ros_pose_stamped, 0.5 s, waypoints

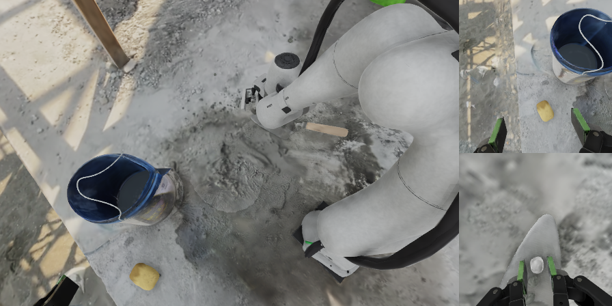R 428 -428 18, 0 0 -100, 72 -70 0, 32. L 350 307 403, 49 1 -87, 2 -100 0, 88. Camera 199 3 876, 25 -24 -94, -69 -73 0
right_pose: {position: {x: 0.4283, y: -0.4284, z: 0.0181}, orientation: {x: 0.921, y: 0.389, z: 0.001, w: 0.000}}
right_gripper: {position: 0.0319}
left_pose: {position: {x: 0.3498, y: 0.3069, z: 0.4028}, orientation: {x: -0.968, y: -0.009, z: -0.252, w: 0.001}}
left_gripper: {position: 0.0876}

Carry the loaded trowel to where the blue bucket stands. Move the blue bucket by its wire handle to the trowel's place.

right_pose: {position: {x: 0.4251, y: -0.4306, z: 0.0449}, orientation: {x: 0.921, y: 0.389, z: 0.001, w: 0.001}}
left_pose: {position: {x: 0.3717, y: 0.2978, z: 0.4008}, orientation: {x: -0.970, y: 0.032, z: -0.240, w: -0.025}}
left_gripper: {position: 0.0444}
